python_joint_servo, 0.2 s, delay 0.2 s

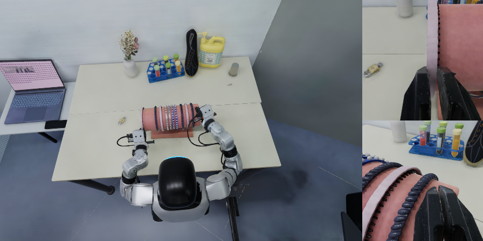R joints -39 -37 -4 -24 53 61 -5, 392 -114 206, 87 43 -24, 44 -90 1, 0. L joints -19 29 13 -52 -76 70 57, 318 164 171, 96 2 -27, 2 -100 -1, 8. Camera -100 -10 1057, 45 -2 -89, -8 -100 -2
right.servo_j([-0.673, -0.642, -0.069, -0.418, 0.933, 1.067, -0.080])
right.gripper.move(0.000)
left.servo_j([-0.330, 0.498, 0.231, -0.913, -1.333, 1.219, 0.999])
left.gripper.move(0.008)

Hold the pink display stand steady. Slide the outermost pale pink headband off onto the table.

right.servo_j([-0.653, -0.643, -0.061, -0.413, 0.938, 1.082, -0.083])
left.servo_j([0.488, 0.734, 0.441, -1.008, -0.622, 0.675, 0.118])
left.gripper.move(0.000)
